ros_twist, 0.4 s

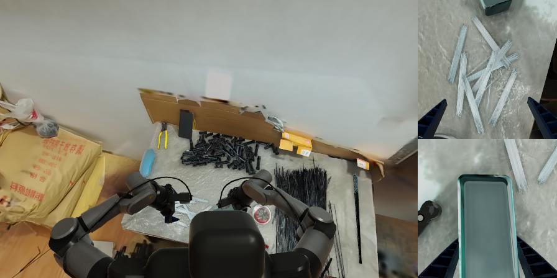R 328 -122 28, -12 32 -94, 94 34 0, 64. L 319 125 117, 2 -41 -91, -100 -5 0, 101. Camera -12 15 1313, 49 -3 -87, -4 -100 2

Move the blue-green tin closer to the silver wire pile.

right_twist: {linear: {x: 0.003, y: 0.000, z: -0.002}, angular: {x: 0.00, y: -0.01, z: 0.00}}
right_gripper: {position: 0.082}
left_twist: {linear: {x: 0.015, y: -0.003, z: -0.007}, angular: {x: 0.00, y: -0.01, z: -0.38}}
left_gripper: {position: 0.101}
